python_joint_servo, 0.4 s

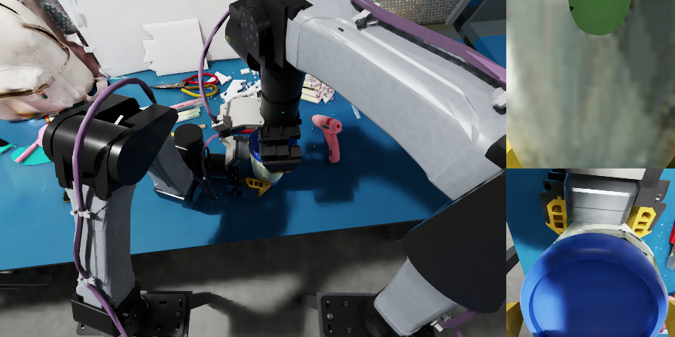R joints 33 108 102 -84 0 -61, 294 -38 174, -2 0 -100, 100 7 -2, 89. L joints -17 133 40 80 74 13, 300 -26 46, -3 -100 -6, -100 2 2, 76. Camera 52 -5 572, 42 1 -91, 1 -100 -1
right.servo_j([0.582, 1.893, 1.779, -1.467, -0.006, -1.067])
right.gripper.move(0.089)
left.servo_j([-0.292, 2.326, 0.695, 1.388, 1.297, 0.218])
left.gripper.move(0.076)

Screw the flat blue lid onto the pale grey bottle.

right.servo_j([0.586, 1.869, 1.697, -1.364, -0.012, -1.033])
right.gripper.move(0.049)
left.servo_j([-0.292, 2.326, 0.695, 1.386, 1.303, 0.220])
left.gripper.move(0.036)
